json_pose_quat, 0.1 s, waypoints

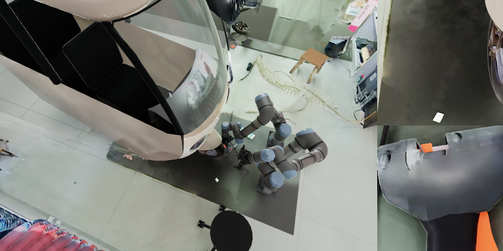R 470 -73 17, -21 14 -97, 57 82 0, 77. L 369 311 563, 47 1 -88, 2 -100 1, 87. Camera 517 887 1934, 19 -46 -87, -93 -37 0
{"right": {"position": [0.470, -0.073, 0.017], "rotation": [0.125, -0.297, -0.946, -0.037], "gripper": 0.077}, "left": {"position": [0.369, 0.311, 0.563], "rotation": [0.000, -0.970, -0.013, -0.242], "gripper": 0.087}}

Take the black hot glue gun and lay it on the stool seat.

{"right": {"position": [0.464, -0.069, 0.017], "rotation": [0.124, -0.300, -0.945, -0.030]}}
